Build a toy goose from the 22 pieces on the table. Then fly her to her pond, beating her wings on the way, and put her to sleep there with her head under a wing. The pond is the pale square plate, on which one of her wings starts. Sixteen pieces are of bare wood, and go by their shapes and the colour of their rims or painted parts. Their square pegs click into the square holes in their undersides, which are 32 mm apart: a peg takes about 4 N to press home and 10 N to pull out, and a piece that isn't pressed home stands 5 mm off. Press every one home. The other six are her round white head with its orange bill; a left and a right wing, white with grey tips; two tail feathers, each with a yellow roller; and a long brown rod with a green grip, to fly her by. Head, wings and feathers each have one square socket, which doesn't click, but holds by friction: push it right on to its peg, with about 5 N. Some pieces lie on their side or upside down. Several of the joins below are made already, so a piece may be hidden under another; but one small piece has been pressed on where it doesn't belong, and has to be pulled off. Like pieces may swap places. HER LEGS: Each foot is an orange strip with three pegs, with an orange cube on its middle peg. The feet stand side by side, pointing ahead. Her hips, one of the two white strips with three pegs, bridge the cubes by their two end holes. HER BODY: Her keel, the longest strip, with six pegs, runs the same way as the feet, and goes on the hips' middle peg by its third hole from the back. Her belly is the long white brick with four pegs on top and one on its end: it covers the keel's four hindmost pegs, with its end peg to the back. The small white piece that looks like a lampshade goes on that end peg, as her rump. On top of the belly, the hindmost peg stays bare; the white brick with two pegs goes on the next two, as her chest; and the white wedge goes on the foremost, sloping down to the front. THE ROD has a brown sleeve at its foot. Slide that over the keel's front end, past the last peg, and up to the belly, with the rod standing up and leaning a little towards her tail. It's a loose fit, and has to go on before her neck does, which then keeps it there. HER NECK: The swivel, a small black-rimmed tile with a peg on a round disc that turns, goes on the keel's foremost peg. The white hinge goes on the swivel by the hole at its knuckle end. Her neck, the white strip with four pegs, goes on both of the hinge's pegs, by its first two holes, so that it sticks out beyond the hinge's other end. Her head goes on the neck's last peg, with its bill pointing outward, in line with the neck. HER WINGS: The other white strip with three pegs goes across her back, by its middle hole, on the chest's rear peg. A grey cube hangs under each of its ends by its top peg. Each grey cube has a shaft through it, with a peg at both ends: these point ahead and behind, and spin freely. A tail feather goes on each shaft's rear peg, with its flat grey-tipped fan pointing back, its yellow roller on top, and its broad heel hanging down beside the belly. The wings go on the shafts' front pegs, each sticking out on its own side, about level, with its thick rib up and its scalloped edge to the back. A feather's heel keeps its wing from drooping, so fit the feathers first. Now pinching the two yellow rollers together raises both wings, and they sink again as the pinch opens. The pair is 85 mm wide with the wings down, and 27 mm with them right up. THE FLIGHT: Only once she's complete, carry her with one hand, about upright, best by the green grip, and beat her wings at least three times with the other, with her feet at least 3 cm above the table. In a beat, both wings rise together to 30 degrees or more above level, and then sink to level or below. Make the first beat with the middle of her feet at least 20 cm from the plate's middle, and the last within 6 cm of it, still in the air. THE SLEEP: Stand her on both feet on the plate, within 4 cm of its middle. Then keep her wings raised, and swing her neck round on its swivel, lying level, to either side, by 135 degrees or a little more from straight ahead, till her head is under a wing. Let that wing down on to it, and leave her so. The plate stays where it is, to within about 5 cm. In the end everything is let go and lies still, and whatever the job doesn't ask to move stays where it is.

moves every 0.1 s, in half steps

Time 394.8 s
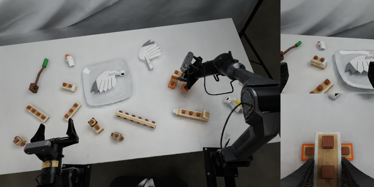C566 R535691350449581528546499589031 L414661290486517598599496515100

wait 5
R496498498
R492498495
R494500497
R498502500
